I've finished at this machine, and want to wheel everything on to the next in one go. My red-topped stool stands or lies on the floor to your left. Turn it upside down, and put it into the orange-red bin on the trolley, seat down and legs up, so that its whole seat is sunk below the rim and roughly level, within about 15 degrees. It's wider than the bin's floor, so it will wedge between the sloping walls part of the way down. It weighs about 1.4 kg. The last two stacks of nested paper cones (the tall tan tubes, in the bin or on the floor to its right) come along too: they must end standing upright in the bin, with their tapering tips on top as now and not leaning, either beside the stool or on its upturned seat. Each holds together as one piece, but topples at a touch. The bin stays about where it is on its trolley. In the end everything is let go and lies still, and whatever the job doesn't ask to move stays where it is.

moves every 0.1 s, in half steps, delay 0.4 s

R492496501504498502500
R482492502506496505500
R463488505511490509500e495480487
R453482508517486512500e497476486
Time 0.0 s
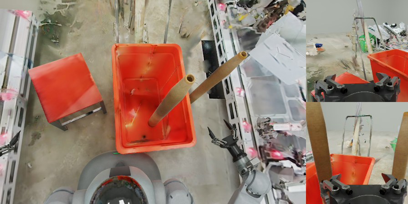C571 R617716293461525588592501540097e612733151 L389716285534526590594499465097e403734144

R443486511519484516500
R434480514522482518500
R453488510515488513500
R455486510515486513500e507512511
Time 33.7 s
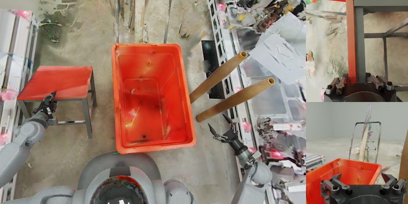C571 R617717299450518585586500551097e619723155 L409774342503559580504580441035e366715200

L489500535492500501500
L488498541490500501500
L490498545490500501500
L489500553488500501500
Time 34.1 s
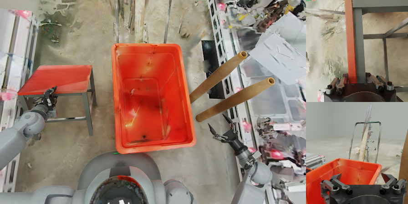C571 R617717299450518585586500551097e619723155 L409773348504564577503577436035e366689217

L489500557486500501500
L490500563486500501500
L490502567484498501500
L489504571484498501500
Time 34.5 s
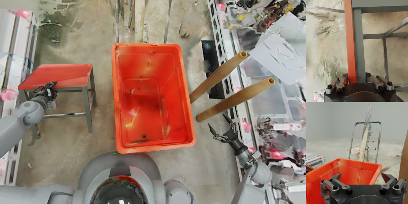C571 R617717299450518585586500551097e619723155 L408773356504569572503572431035e370679229

L489506575484500501500
L490504547490500501500
L490504545490500501500
L491508555484500501500
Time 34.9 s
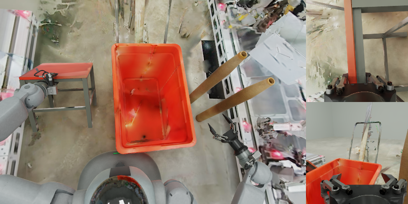C571 R617717299450518585586500551097e619723155 L407774368504577564504564423035e377673244

L492510568484500501500
L490510563486498501500e548528569
L487510557488498499500e544534562
L491510551488498499500
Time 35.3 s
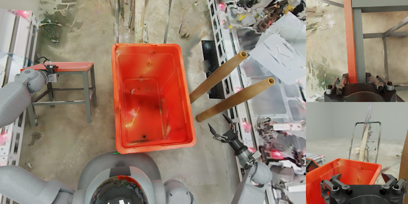C571 R617717299450518585586500551097e619723155 L406775379504582557503557418035e385672257

L493504533494498499500
L496502526494500499490
L496504524494500499490
L495502528494500501490
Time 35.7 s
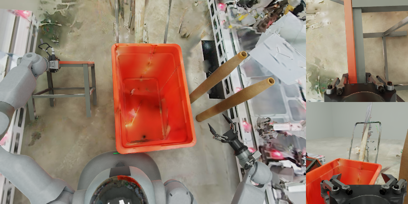C571 R617717299450518585586500551097e619723155 L406778391504588548504548412035e395676271

L496500518
L495498514496498500490
L495500512
L495500514
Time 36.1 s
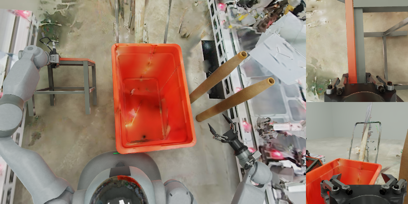C571 R617717299450518585586500551097e619723155 L405780396504590544504544410035e402680277

L497500512498500500490
L497500512
L495498512496500500490
L495498510
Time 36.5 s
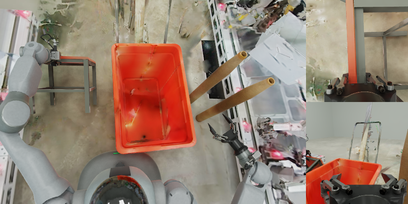C571 R617717299450518585586500551097e619723155 L405781399504591542504542409035e406684281

L495496506
L496496502
L496496500
L496494500
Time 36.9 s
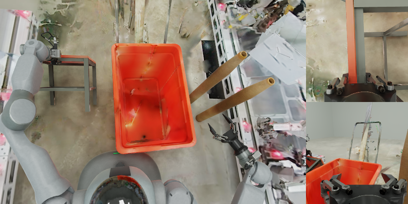C571 R617717299450518585586500551097e619723155 L405782401505591540504540408035e408687284

L496494500
L496496500
L498496500
L498496502
L496496502
L498496502
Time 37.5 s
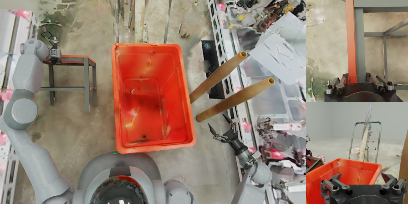C571 R617717299450518585586500551097e619723155 L405782401505592540504540408035e409687284

L498496502
L496496502
L496496502
L496498502
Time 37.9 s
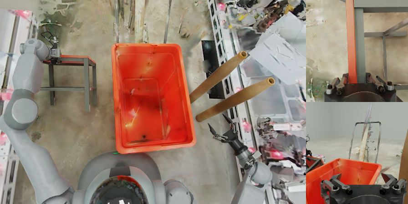C571 R617717299450518585586500551097e619723155 L405782401505592539504539408034e409687284

L496492504
L498484504
L498476504
L499468506
L501460512
L503460510
L503468508
L503470508
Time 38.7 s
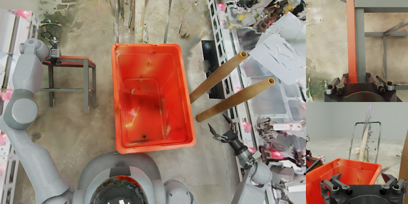C571 R617717299450518585586500551097e619723155 L405782399504593538504537407034e409687284

L503474506
L504474504500500500490
L505482494
L507488489498500500490
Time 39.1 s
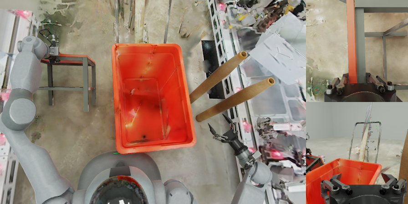C571 R617717299450518585586500551097e619723155 L405777400504592538504538408034e409685284

L510492475496502498490
L512498463494502497490
L512500453
L515500449498500500490
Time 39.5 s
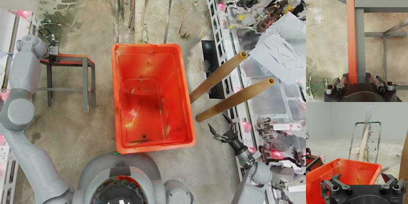C571 R617717299450518585586500551097e619723155 L405776398504593536504536407034e408683283

L520500442496502500490
L524502436
L520500456498502498490
L516500455498502498490
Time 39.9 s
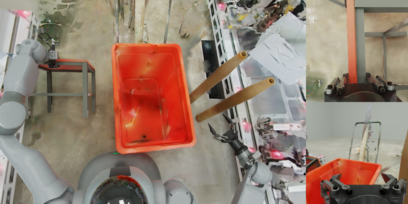C571 R617717299450518585586500551097e619723155 L405778389504594533505532406034e403678278

L517500447498502500490
L517500447
L519504444496502500490e467494463
L522502440e466496459
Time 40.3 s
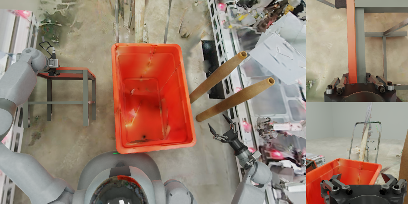C571 R617717299450518585586500551097e619723155 L407780377505595529505529404034e397673271

L523500444498502498490
L527502444496504496490
L522506440
L512504461498502500490
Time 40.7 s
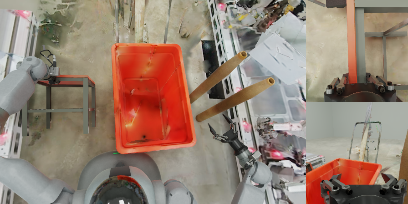C571 R617717299450518585586500551097e619723155 L408782364503596527505526404034e391671263

L512506483
L514506495500502500490
L512512501
L508520503498502500490
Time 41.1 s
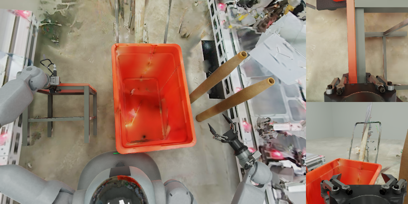C571 R617717299450518585586500551097e619723155 L410784352505597524505523403034e385670256

L508522505
L507518509498500498490
L508520525496500498490
L509524537494502499490
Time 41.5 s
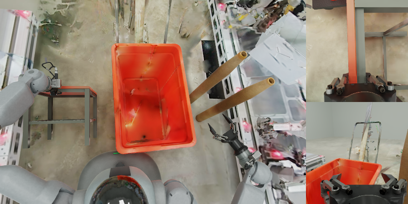C571 R617717299450518585586500551097e619723155 L411787350505597523505522403034e385670256

L507526553490502499490
L502528560486500499490
L500514542492500499490
L498512540496500500490e525532534
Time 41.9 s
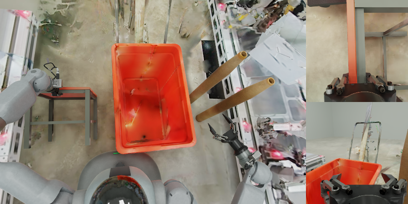C571 R617717299450518585586500551097e619723155 L411793351505598519505518402034e388673261

L502516538494500497490e531540539
L509520535492500497490
L507516529494500497490
L504512524494500499490
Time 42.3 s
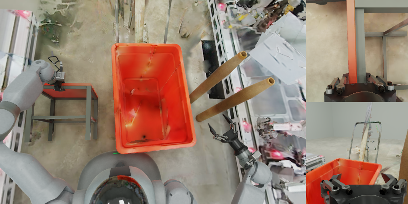C571 R617717299450518585586500551097e619723155 L411799359505599511505511401034e396679273

L502508522
L504504518498500500490
L505502514
L505502513498500498490
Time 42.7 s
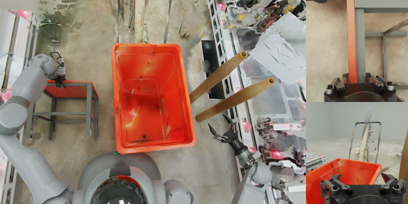C571 R617717299450518585586500551097e619723155 L411803364506600506505505400034e402686279

L505502514
L505502514498500500490
L507504513
L507502511
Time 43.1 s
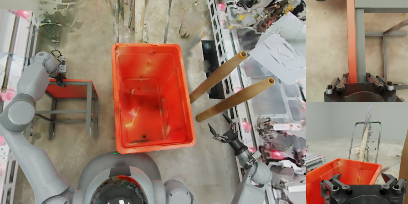C571 R617717299450518585586500551097e619723155 L410805367506600503505503400034e406690283

L505500507
L506498505
L508498505
L508498505
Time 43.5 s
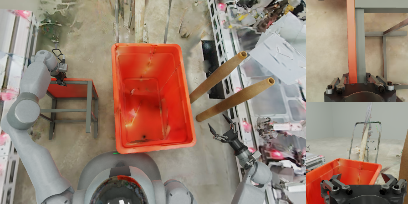C571 R617717299450518585586500551097e619723155 L410806368505600502505502400034e408693285

L508498505
L506498503
hold
hold
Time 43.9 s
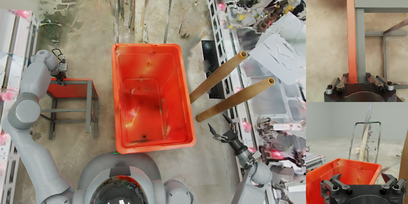C571 R617717299450518585586500551097e619723155 L410806369505600502505502400034e409693285

hold
L502500500498500498525
L502500500498500498525
L497506492498500502519
L495514486496502502505
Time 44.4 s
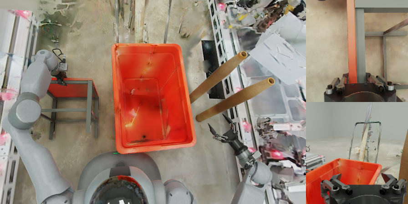C571 R617717299450518585586500551097e619723155 L411806369505600502505502400034e409693285

L495510491
L494506495
L498504496
L500480498
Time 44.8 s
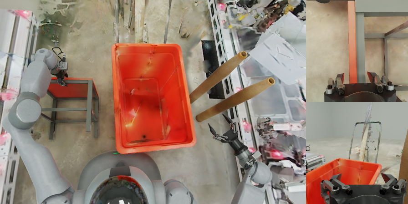C571 R617717299450518585586500551097e619723155 L412805370507600503505503400058e409693285

L500458498
L498426502
L498412498502500500500
L501428486510500499500
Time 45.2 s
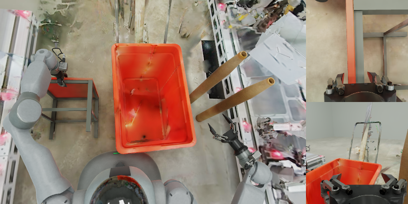C571 R617717299450518585586500551097e619723155 L411805369506600502505501400058e409693285

L502452474514502497500
L506482454516504496500
L512496453519506494500
L513500445521506494500
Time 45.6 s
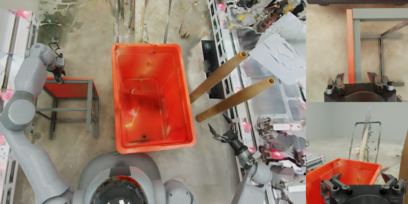C571 R617717299450518585586500551097e619723155 L411791369506600504505504400058e406685281

L513500445523506494500
L518500439527506492500
L518500435529506493500
L519500425531508493500
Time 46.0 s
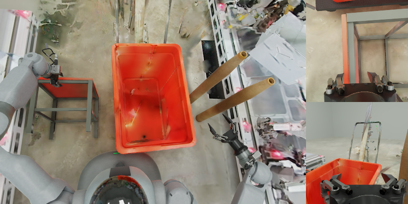C571 R617717299450518585586500551097e619723155 L410786363509598518504518402058e392675267

L521498426533508491500
L523500424531508491500
L523498430533506491500
L521496446527504492500e468616370
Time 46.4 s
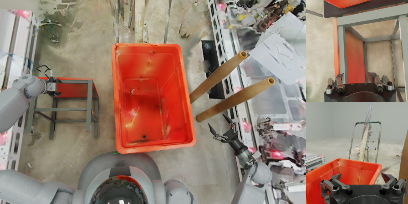C571 R617717299450518585586500551097e619723155 L411785352513591538502539408058e377677245

L520500456519504492500
L513492473514504495500
L510492481513502495500
L508490481514502495500
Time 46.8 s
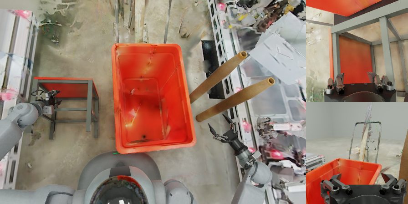C571 R617717299450518585586500551097e619723155 L412785339518579558500559419058e366692218

L506494474514502495500
L507498469516502496500
L505496466518504496500
L506498462523504494500
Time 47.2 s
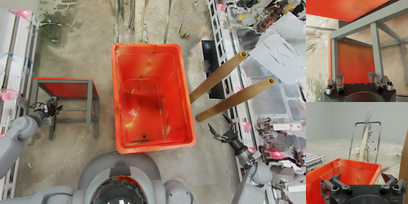C571 R617717299450518585586500551097e619723155 L414785333522572566500567426058e365712200

L504498462525504494500
L504504460525504494500
L504506462524504496500
L504514462526506496500
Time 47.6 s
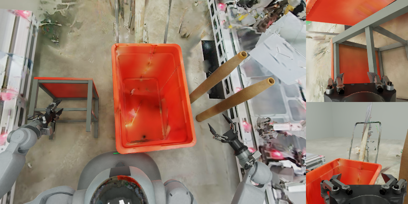C571 R617717299450518585586500551097e619723155 L415784327525562574500577436058e372726184

L503518464531508495500
L499534468531508495500
L499542472533510495500
L498544480528510497500
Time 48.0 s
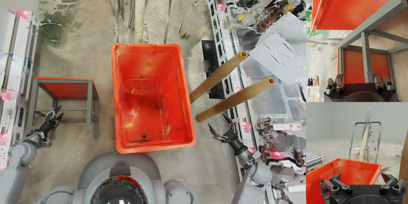C571 R617717299450518585586500551097e619723155 L417784320530546584500588452058e382735168

L495542487522508498500
L495532491520506498500
L494522495510502497500
L494522495506502499500e493504513
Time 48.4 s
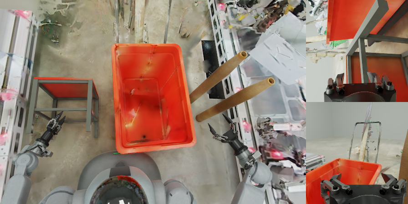C571 R617717299450518585586500551097e619723155 L419788314539523589499597476058e390740160

L500512498512504499500e488502517
L498520496510504501500
L496520496508502501500
L496514498508502499500
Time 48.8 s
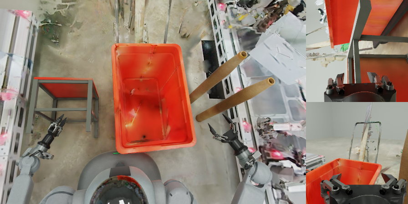C571 R617717299450518585586500551097e619723155 L419793312542511590500599488058e392746162

L498516498508504499500e490504517
L498516498508504499500e486500521
L496512498
L496508500
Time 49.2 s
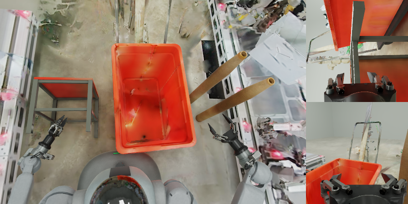C571 R617717299450518585586500551097e619723155 L419795312545504589499600496058e391748165

L496502500
hold
hold
hold
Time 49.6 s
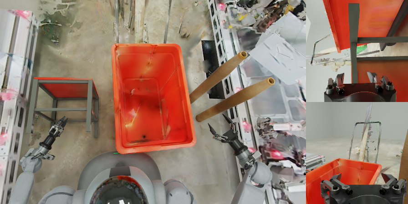C571 R617717299450518585586500551097e619723155 L419797311547499588500600500058e390749168

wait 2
L498500522
L496500542
L494496560
L495500558e481512548
L493500552e480506546
L495504528
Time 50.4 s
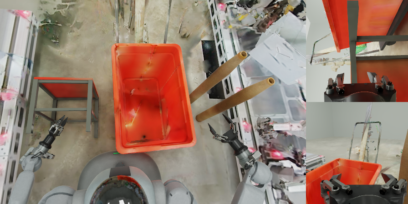C571 R617717299450518585586500551097e619723155 L419797314547500588500600500058e389750170

L498504524
L498504526
L497498528
L498502520e488496521
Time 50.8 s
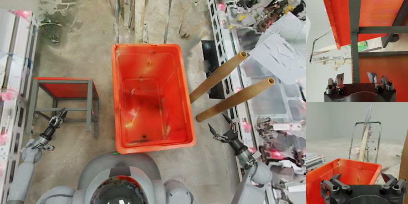C571 R617717299450518585586500551097e619723155 L418796324547499588500600501058e387753178

L499502516e486494519
L499502514
L499500512
L499502512
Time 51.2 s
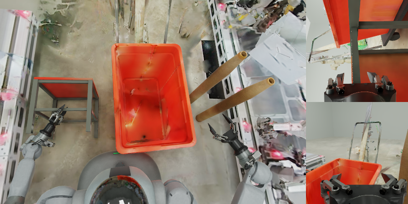C571 R617717299450518585586500551097e619723155 L417796329547499588500600501058e386754182

L499502512
L499502512e491496513
L501502506e489492511
L500500502498502500460
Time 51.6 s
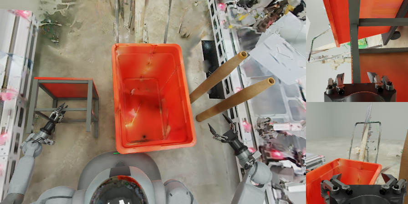C571 R617717299450518585586500551097e619723155 L417796332547499588500600501058e385754185

L500498502500500500460
L498498502500500500460
L498498502500500500472
L500502502500500502484
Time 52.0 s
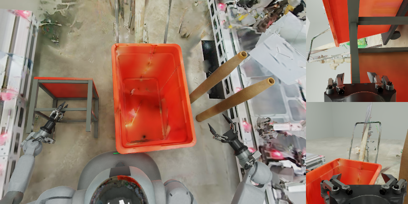C571 R617717299450518585586500551097e619723155 L417797333547500588500600500053e384753187

L500504500500500502485
L500504500498500500485
hold
hold
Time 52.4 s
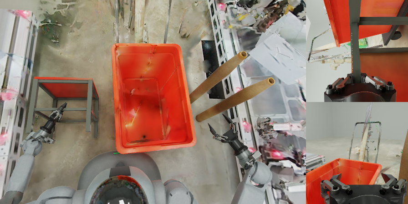C571 R617717299450518585586500551097e619723155 L417796333547499588500600501017e383753187

hold
hold
hold
hold
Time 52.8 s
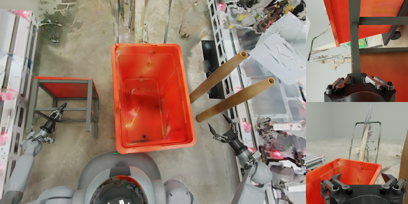C571 R617717299450518585586500551097e619723155 L417796334547499588500600500017e383753187

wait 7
L500494504502500500490
L499486508
L497474514506500501490
L497464516508500501490
L496454520510500499490
L498442526514500499490
L497426530516498499490
L497416532518498498490e488492517
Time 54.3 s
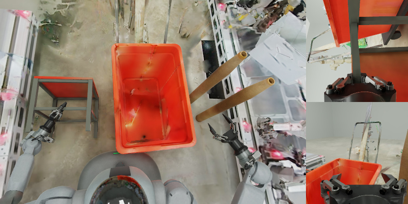C571 R617717299450518585586500551097e619723155 L417796334548500588499600501017e383753188

L499402536518500498490e486488521
L505394537518502498490
L509392537516502498490
L507386537516500498490
